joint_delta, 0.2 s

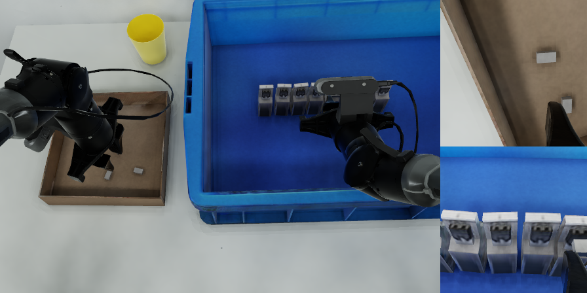R joints 36 101 -37 56 -34 -33, 378 -153 88, 84 2 -55, 4 -100 1, 15. L joints -12 95 -58 -2 57 -83, 281 238 74, 0 -2 -100, 95 -31 1, 27. Camera -19 -1 715, 45 7 -89, 3 -100 -6

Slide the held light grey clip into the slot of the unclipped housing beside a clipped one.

R499500500500500502497 L524516518508488480501
